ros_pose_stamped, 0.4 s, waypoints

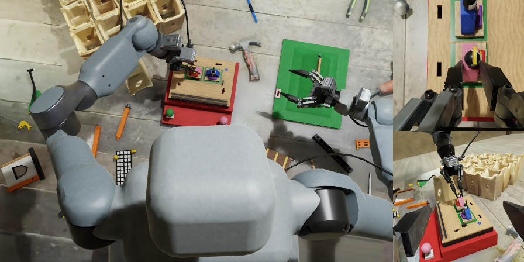R 369 -270 296, 43 88 -19, 89 -45 -9, 80. L 477 18 136, -7 -49 -87, -98 18 -2, 18. Camera 13 18 1544, 17 -1 -99, -3 -100 0
right_pose: {position: {x: 0.3690, y: -0.2700, z: 0.2957}, orientation: {x: -0.672, y: -0.381, z: -0.522, w: 0.362}}
right_gripper: {position: 0.0803}
left_pose: {position: {x: 0.4773, y: 0.0181, z: 0.1358}, orientation: {x: 0.618, y: -0.743, z: 0.172, w: 0.190}}
left_gripper: {position: 0.0184}

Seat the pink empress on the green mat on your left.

right_pose: {position: {x: 0.3691, y: -0.2700, z: 0.2957}, orientation: {x: -0.672, y: -0.380, z: -0.522, w: 0.362}}
right_gripper: {position: 0.0799}
left_pose: {position: {x: 0.4781, y: 0.0204, z: 0.1309}, orientation: {x: 0.619, y: -0.742, z: 0.173, w: 0.191}}
left_gripper: {position: 0.0000}
